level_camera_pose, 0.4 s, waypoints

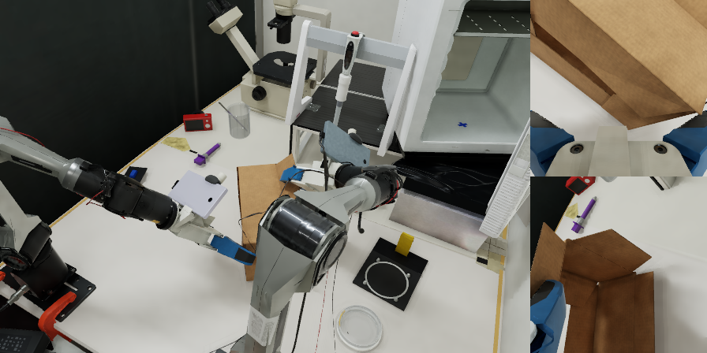R 49 654 680, -51 52 68, 76 64 9, 2. L -73 736 547, 67 70 24, 61 -35 -71, 0. Camera 820, 0 69 72, 100 1 0
R512663420449552568576564509002 L482684387567570524561465429000

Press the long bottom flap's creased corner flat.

R512664420448554567577564508000 L482683387567570524562465430000
